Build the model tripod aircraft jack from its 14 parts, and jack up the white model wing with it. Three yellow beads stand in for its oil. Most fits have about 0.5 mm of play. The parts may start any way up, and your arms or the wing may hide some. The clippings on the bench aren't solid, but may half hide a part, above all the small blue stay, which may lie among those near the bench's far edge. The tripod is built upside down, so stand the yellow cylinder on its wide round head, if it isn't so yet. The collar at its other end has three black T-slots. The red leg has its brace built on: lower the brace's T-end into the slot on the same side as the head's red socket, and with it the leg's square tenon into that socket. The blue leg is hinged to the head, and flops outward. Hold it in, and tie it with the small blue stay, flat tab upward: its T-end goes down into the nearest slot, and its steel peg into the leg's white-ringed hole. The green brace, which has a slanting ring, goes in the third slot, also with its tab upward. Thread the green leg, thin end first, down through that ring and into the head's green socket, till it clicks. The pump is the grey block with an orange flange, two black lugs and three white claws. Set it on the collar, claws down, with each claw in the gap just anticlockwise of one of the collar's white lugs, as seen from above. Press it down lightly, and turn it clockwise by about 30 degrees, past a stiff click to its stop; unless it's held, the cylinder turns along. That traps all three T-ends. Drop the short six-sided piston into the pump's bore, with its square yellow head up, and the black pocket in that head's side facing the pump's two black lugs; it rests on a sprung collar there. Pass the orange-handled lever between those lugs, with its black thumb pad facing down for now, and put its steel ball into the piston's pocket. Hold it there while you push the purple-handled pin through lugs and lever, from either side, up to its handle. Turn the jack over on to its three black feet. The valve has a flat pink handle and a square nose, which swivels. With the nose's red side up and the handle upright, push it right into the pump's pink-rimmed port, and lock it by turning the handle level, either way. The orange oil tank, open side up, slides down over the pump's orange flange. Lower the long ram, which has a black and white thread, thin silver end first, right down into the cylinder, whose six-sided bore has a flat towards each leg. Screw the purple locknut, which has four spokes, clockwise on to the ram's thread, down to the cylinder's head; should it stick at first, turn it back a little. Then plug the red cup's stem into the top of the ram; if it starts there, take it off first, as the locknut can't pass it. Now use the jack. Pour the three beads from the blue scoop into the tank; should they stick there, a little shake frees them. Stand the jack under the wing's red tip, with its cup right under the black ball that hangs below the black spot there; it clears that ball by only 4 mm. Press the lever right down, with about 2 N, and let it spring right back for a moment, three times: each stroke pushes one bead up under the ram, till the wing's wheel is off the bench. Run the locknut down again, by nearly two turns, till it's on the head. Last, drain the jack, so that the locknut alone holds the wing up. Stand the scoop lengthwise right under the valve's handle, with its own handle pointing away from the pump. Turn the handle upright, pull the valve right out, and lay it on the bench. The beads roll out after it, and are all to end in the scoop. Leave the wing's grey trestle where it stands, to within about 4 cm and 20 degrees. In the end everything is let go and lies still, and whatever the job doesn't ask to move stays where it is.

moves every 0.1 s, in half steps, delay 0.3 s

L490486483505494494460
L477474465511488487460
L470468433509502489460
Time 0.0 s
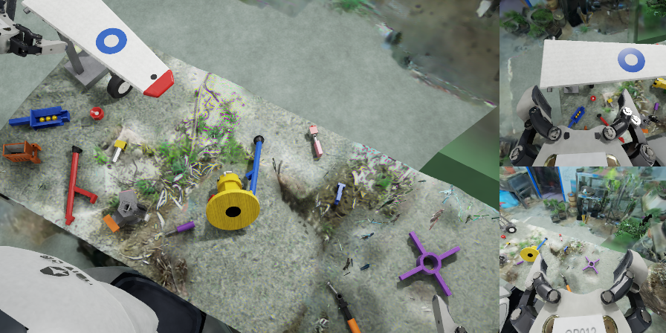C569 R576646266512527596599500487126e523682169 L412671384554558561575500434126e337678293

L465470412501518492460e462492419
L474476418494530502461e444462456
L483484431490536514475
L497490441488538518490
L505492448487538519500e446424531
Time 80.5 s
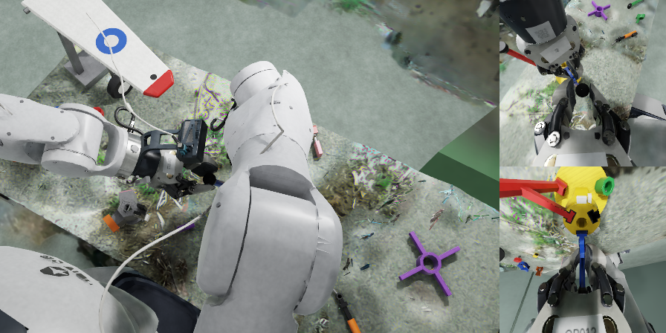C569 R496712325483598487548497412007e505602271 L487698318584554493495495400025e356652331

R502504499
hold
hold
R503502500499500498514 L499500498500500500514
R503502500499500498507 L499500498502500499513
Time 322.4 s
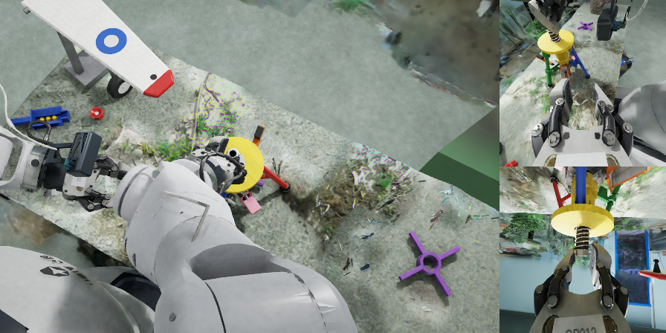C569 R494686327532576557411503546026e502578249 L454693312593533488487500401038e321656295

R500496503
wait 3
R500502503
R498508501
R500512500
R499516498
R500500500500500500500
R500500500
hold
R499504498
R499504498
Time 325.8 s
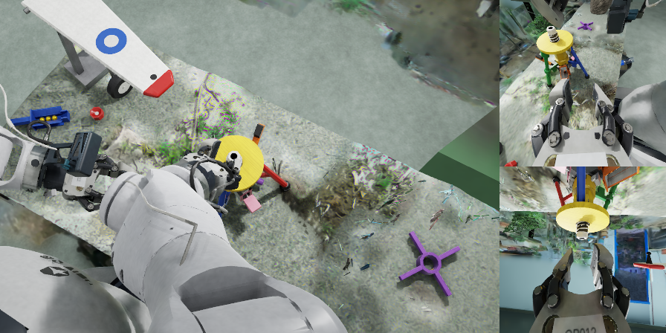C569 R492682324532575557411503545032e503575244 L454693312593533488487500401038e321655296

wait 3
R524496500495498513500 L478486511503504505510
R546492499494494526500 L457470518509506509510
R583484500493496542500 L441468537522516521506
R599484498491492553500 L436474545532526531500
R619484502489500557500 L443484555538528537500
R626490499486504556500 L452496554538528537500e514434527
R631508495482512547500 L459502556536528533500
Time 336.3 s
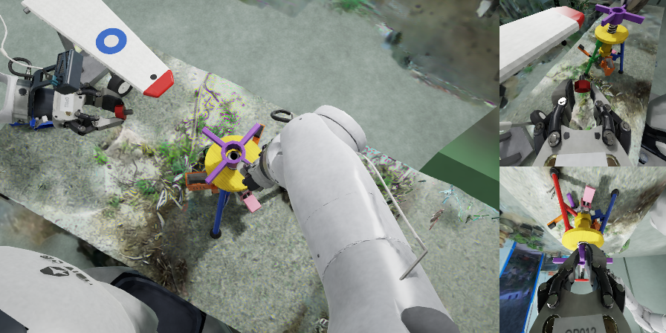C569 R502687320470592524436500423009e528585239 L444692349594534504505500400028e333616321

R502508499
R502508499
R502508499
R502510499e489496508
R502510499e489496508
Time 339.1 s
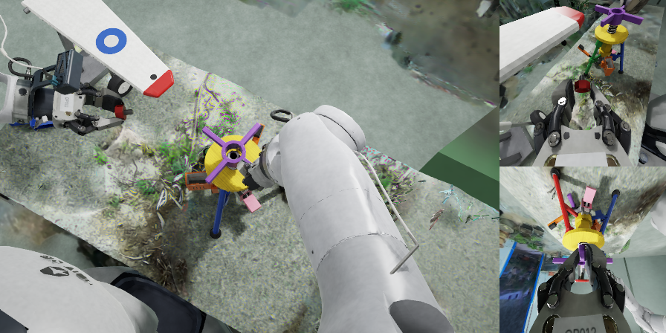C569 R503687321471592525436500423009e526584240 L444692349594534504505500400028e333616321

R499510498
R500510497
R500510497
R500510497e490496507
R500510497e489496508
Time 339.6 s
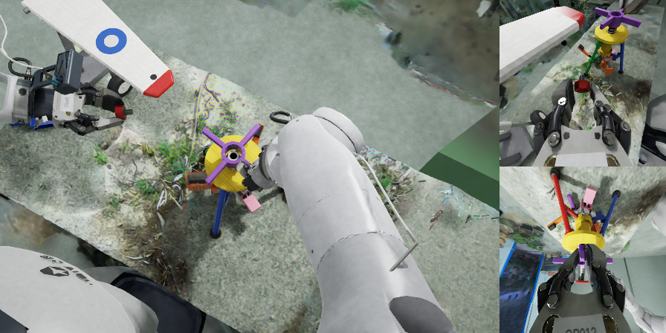C569 R502689321471592525436500423009e526584241 L444692349594534504505500400028e333616321

R500500500
R500500500500500500492
hold
hold
hold
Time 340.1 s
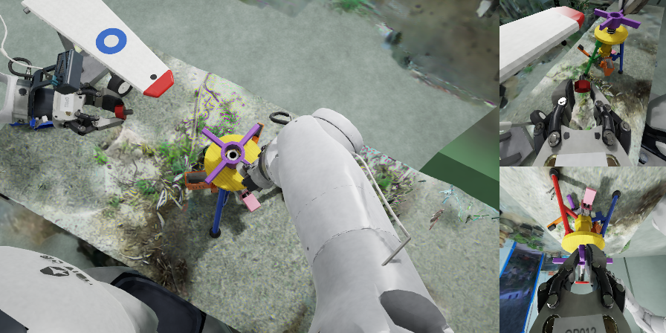C569 R502689321470592525436500423009e525584241 L444692349594534504505500400028e333616321

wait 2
R500504497
R500504497
R500504497
R500502497
hold
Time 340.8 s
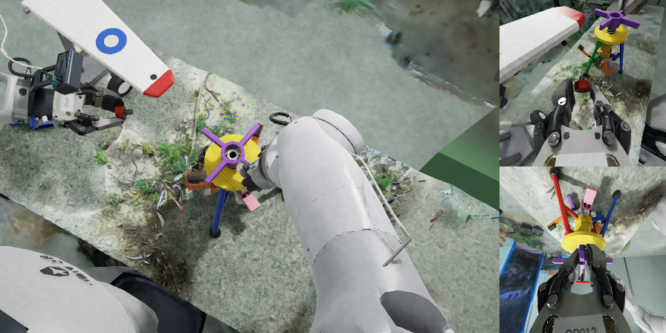C569 R502689321470592526436501423009e525584241 L444692349594534504505500400028e333616321

hold
R502504499
R502504499
R500506500
R500508500
R500508500
R500500500
R500500500
hold
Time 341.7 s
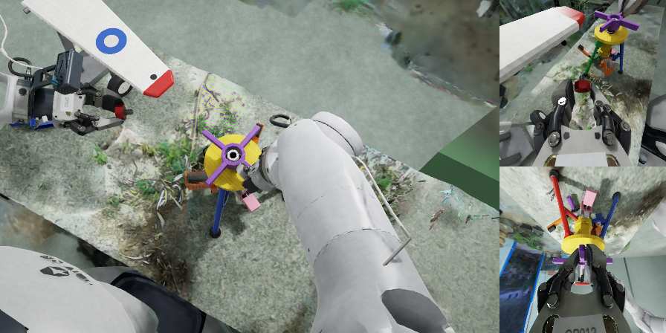C569 R502691321470592525436501423009e525584242 L444692349594534504505500400028e333616321

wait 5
R500500500500500500514
R500500500500500500512
R500500500500500500510
hold
hold
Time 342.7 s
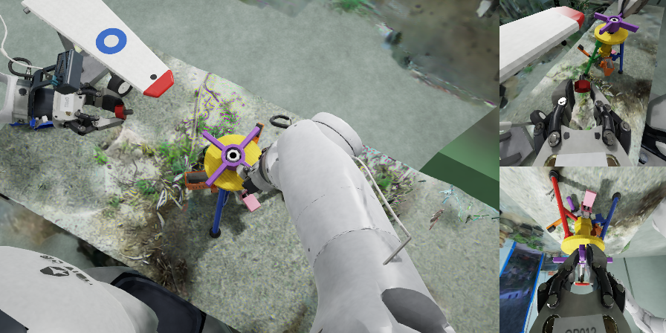C569 R502691321470592525436500423014e525584242 L444692349594534504505500400028e333616321

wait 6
R505504497494500492500
R508508494487500485500
R510508493483500480500
R510506493483500480500
R502504496492500489480
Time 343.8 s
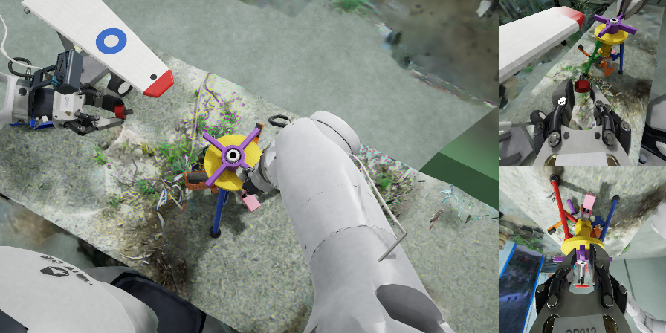C569 R503692320473594522436500423020e524584243 L444692349594534504505500400028e333616321

R498500501498500497480
R498500501500500500490
R500500500500498500492
R500500500500500500492
R498500501500500500492
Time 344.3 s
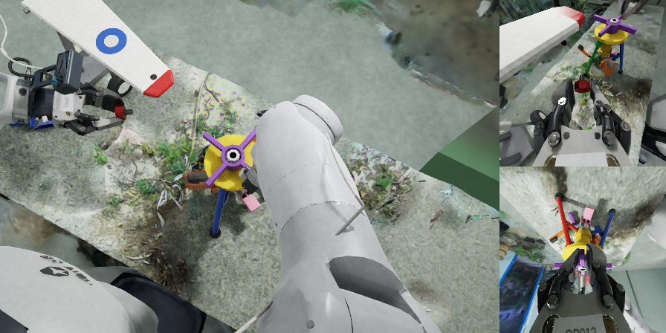C569 R505693319483598514435500424009e518583247 L444692349594534504505500400028e333616321

R495504496502510503492
R493506493505522507492
R487504485503538505492
R482502481501550502492
R479502481499552498492
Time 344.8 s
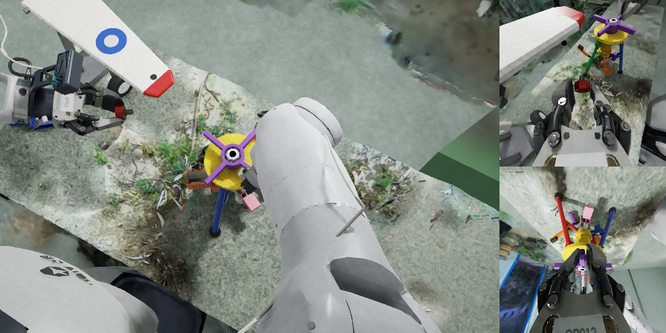C569 R504693319483597516432500427009e517582246 L444692349594534504505500400028e333616321

R478502483499552498492
R477502485499552498492
R475502486499552498492
R474500491499552498492
R474500494499550498492
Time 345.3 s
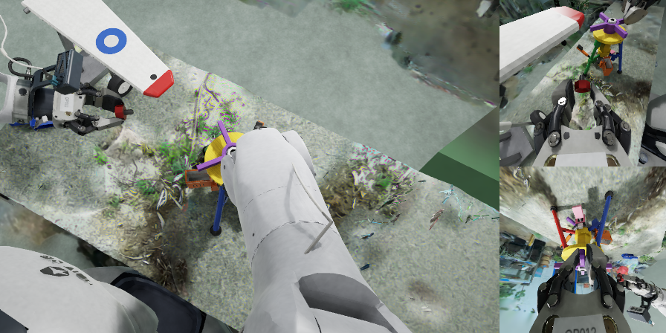C569 R499694316490596524406499466009e513578244 L444692349594534504505500400028e333616321

R472500498499550498492
R473500500500552500492
R472502505500552500492
R473502507499552498492
R477500509500540497492
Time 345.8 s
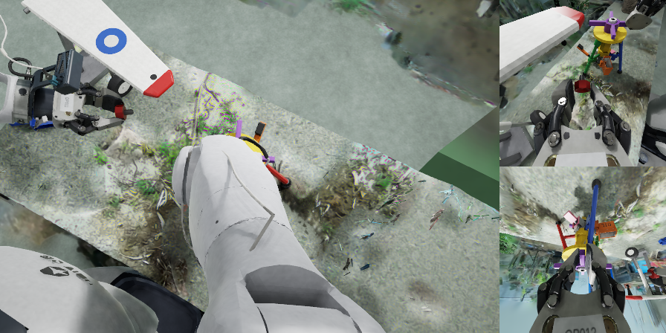C569 R493694314503597525401499515009e507577245 L444692349594534504505500400028e333616321

R481500508502530499492
R490500507500516500514e497506510
R495500503500502500513
R498500501501500502510
hold
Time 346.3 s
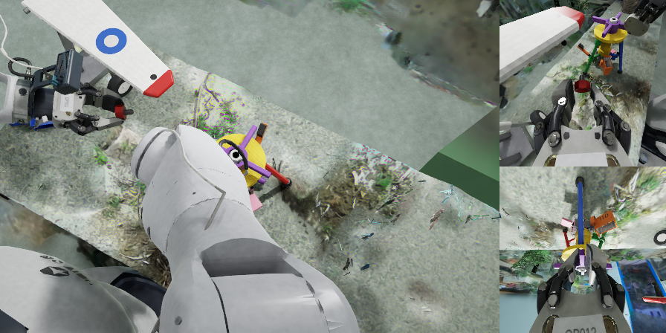C569 R488694316513597522414500551009e502578249 L444692349594534504505500400028e333616321

hold
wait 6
R498482497
R497466495
R495454496
R497454495
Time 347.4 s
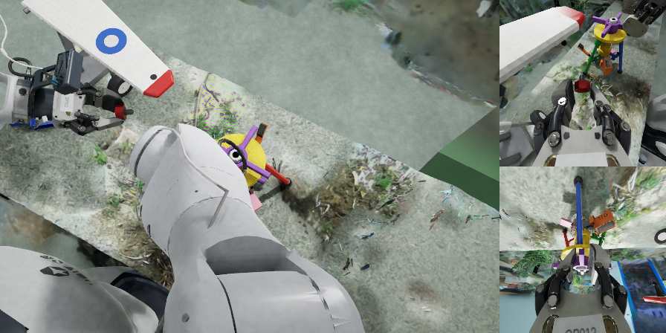C569 R488694316513597522414500551020e503578249 L444692349594534504505500400028e333616321

R499472498
R501488502e484492492
Re486496498
hold
hold
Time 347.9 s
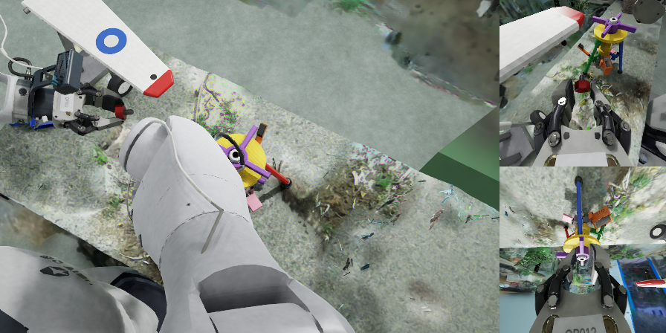C569 R487686315512597522414499551020e503575244 L444692349594534504505500400028e333616321

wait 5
R506490491495506511500 L506474491
R512478479491514521500 L513450481
R523470477487528534500 L523438467514516502490
R526472474483534542500 L528444456527534508490
R530478476482538544500 L528456460535542512490
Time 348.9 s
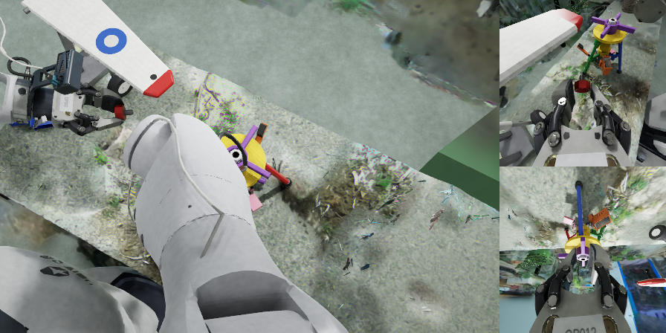C569 R487684313508598519416497554020e504574242 L445689348594535504505500400028e332616320

R531484478484540546500e551512476 L527466466538544512490
R531490481485540545500e548516478 L525476470538544512490
R534492483486540542500 L526478474538542512490
R533498484487542544500 L527482476539542514490
R534502488488542543500 L528482478539542514490
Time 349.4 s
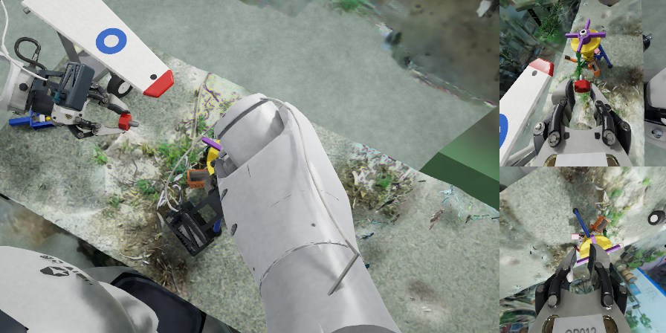C569 R493678306475597507441479578020e518577235 L450680338588545485472524407028e333610319

R534510493491544543500 L528484480539542514490
R534514496493546542500e545530478 L529486482539542514490
R538520498496546540500e545532473 L530488484541542513490
R540522498499546540500 L530488484541542513490
R545526498502546540500 L531488485539540514490
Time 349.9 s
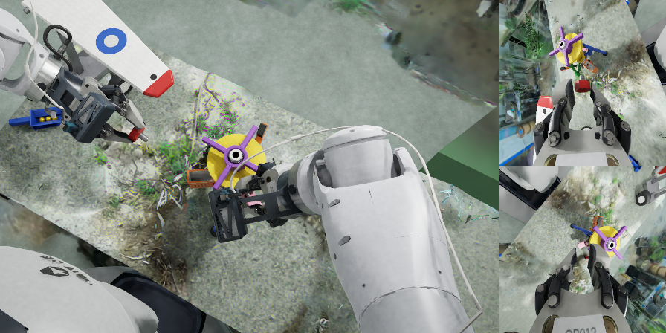C569 R501678304443581514484472595020e532584228 L457677331573563473437545437028e345599324

R548526498502546540500 L534488486541540513490
R554526496503546542500 L536490489541540513490
R559526493503544542500 L536492489541540513490
R566524483497544544500 L537492493541540513490
R569522473491542546500e533564440 L537492493541540513490
